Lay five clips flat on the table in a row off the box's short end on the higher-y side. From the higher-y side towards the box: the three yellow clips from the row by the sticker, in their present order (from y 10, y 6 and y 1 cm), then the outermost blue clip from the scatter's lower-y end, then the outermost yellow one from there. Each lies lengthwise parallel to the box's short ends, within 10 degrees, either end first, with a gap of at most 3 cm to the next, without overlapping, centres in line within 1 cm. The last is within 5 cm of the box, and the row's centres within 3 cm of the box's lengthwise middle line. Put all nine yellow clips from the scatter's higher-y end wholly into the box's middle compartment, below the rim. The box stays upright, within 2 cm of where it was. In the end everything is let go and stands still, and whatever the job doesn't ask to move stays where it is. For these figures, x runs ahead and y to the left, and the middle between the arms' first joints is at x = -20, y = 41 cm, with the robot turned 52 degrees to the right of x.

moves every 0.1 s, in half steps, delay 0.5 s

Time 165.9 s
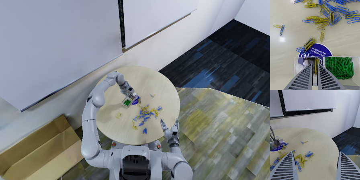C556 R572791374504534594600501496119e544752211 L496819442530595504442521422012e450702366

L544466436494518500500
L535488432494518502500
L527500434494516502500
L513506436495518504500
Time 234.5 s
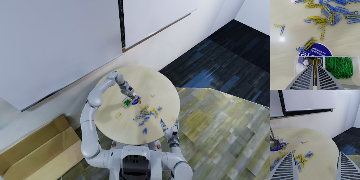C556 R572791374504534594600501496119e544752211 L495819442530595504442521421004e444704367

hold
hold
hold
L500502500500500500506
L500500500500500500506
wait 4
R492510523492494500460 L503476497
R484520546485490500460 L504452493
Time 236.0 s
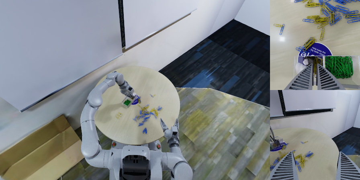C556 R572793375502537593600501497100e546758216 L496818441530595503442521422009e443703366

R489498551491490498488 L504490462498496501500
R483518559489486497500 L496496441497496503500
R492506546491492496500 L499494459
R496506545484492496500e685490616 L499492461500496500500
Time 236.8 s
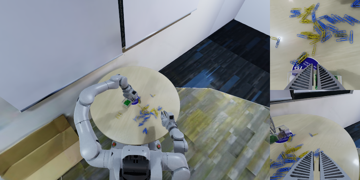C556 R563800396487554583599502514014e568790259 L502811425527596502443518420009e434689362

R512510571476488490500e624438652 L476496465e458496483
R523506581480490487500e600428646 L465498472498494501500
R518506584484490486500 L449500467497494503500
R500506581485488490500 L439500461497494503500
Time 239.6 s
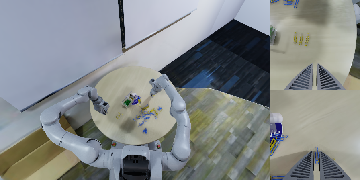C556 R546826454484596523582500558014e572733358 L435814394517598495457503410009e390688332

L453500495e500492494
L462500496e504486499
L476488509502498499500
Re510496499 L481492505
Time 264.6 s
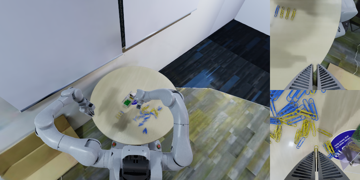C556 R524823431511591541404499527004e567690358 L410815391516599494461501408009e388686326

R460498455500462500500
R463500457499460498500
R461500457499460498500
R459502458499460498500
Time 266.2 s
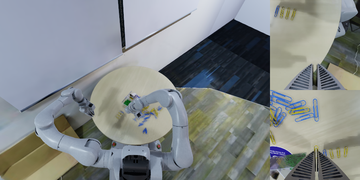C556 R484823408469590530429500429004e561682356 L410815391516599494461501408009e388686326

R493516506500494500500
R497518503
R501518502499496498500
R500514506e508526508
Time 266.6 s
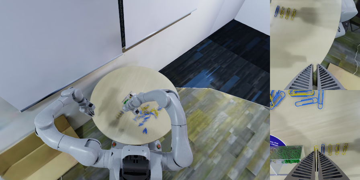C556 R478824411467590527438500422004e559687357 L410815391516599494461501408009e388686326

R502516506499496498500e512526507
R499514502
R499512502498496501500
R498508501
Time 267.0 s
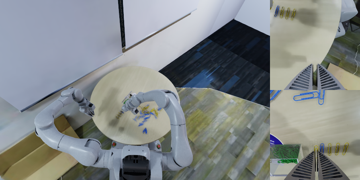C556 R476826412465590526440500420004e558690358 L410815391516599494461501408009e388686326

R502506499
R506506498
R506504500
R506504500
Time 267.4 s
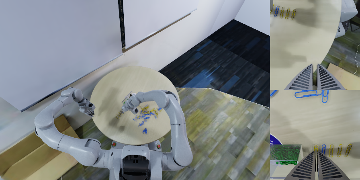C556 R476828413465590525442500419004e559694359 L410815391516599494461501408009e388686326

R506504500
R506504500
R504502501
hold
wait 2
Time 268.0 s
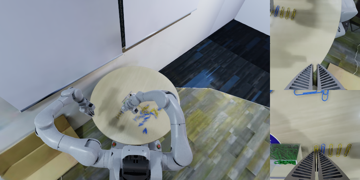C556 R475829413465590524443500418004e559694359 L410815391516599494461501408009e388686326

R500500500500500500506
R500500500500500500506
hold
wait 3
R505478495
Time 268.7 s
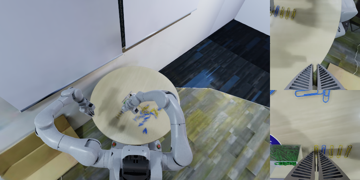C556 R476829413465591524443500418008e559694359 L410815391516599494461501408009e388686326

R507458490
R523436471
R534426453
R535428455
R528434461e554446472
R511458480e537474483
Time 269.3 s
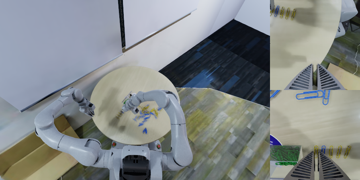C556 R478826412466591524443500418009e561690358 L410815391516599494461501408009e388686326

R501482496
R494492500
R493494498
R494494500
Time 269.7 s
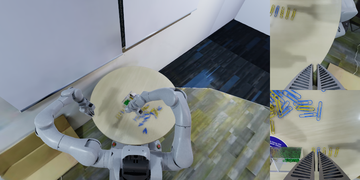C556 R486814402466591523443500418009e568680354 L410815391516599494461501408009e388686326

R494494500
R494496500
hold
hold
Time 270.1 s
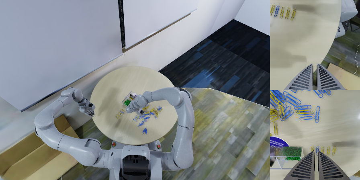C556 R486813401465591524443500418009e571677353 L410815391516599494461501408009e388686326

hold
hold
hold
hold
hold
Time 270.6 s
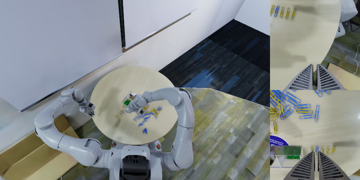C556 R486812401465591524443500418009e571677353 L410815391516599494461501408009e388686326

hold
hold
hold
hold
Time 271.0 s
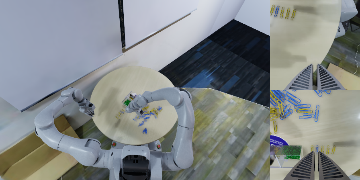C556 R486812401465591524443500418009e571677353 L410815391516599494461501408009e388686326

hold
hold
hold
hold
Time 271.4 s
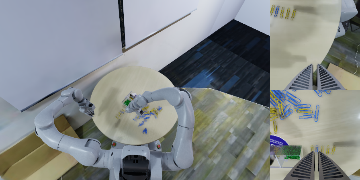C556 R486812401465591524443500418009e571677353 L410815391516599494461501408009e388686326

done
